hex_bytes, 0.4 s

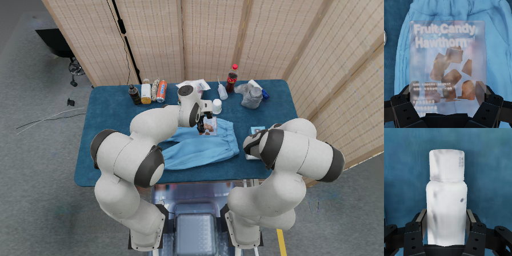R 396 1182 437, 0 100 0, 2 0 -100, 46. L 52 1048 565, 26 97 1, 2 0 -100, 71. Camera 1216, -1 89 46, 100 1 0

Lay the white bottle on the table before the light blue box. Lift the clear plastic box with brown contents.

806804802800800800DB2800800800800800800A23
